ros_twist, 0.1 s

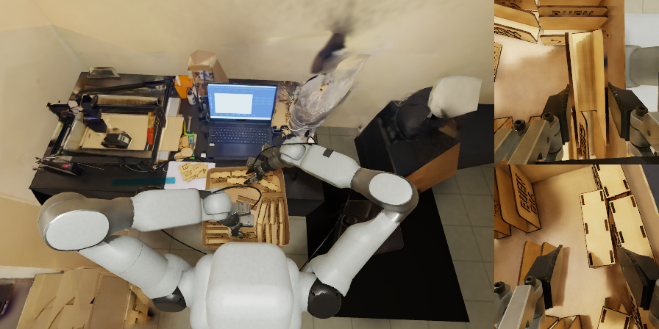R 428 12 145, -8 54 -83, 97 -14 -19, 51. L 187 22 177, -15 -24 -96, -98 -8 17, 29. Camera 71 13 1158, 39 0 -92, 3 -100 2

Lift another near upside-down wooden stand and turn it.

right_twist: {linear: {x: 0.007, y: 0.000, z: -0.007}, angular: {x: -0.30, y: -0.21, z: 0.21}}
right_gripper: {position: 0.052}
left_twist: {linear: {x: -0.014, y: -0.020, z: -0.001}, angular: {x: 0.28, y: -0.22, z: -0.18}}
left_gripper: {position: 0.019}
